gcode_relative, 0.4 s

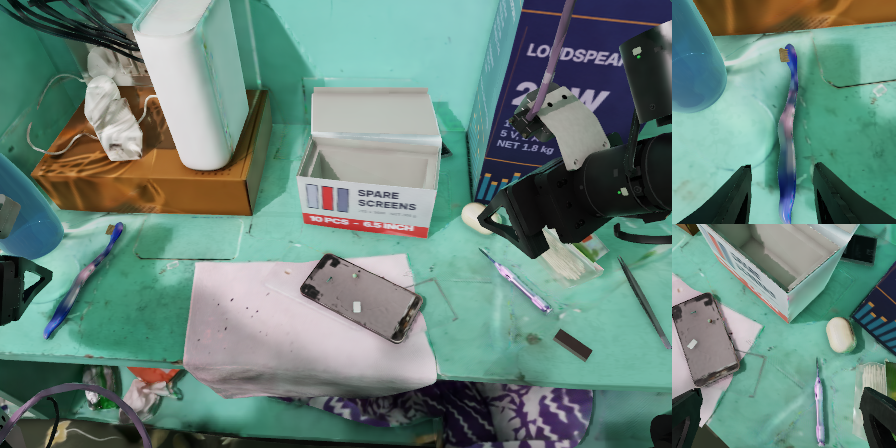R 240 -190 187, 52 37 -77, 57 -82 -1, 90. L 216 370 86, 67 -12 -74, -15 -99 2, 35. Camera -76 3 532, 64 0 -77, 0 -100 0

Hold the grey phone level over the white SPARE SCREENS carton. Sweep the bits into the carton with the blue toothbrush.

T1 G91 G1 X-20.7 Y77.8 Z-67.5 A2.2 B-5.1 C15.5 S89.6
T2 G91 G1 X-11.8 Y-4.6 Z-32.8 A-2.7 B2.8 C0.8 S33.7
